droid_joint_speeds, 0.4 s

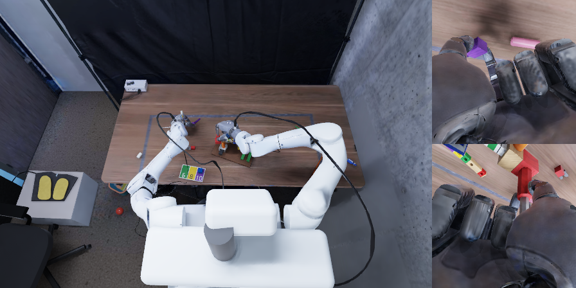R joints 34 -38 -115 -127 36 -52 -25, 522 55 164, 5 28 -96, -100 0 -5, 17, tips -49 -152 237, -46 -177 237, -25 -147 137, -3 -149 133, 15 -155 126. L joints 27 38 42 -98 10 59 -13, 661 212 69, 5 -38 -92, 68 69 -25, 15, tips -68 154 225, -69 179 226, -35 153 129, -16 156 127, 5 164 120. Camera -160 41 1321, 48 2 -88, -1 -100 -2

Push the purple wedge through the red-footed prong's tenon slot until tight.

[0.00, 0.00, 0.00, 0.00, 0.00, 0.00, 0.00, 1.00, 0.000, 0.000, 0.000, 0.000, 0.000, 0.000, 0.000, 0.000, 0.000, 0.000, 0.000, 0.000, 0.000, 0.000, 0.000, 0.43, 0.07, -0.65, -0.41, -0.43, 0.22, -0.11, 1.00, 0.000, 0.000, 0.000, 0.000, 0.000, 0.000, 0.000, 0.000, 0.000, 0.000, 0.000, 0.000, 0.000, 0.000, 0.000]
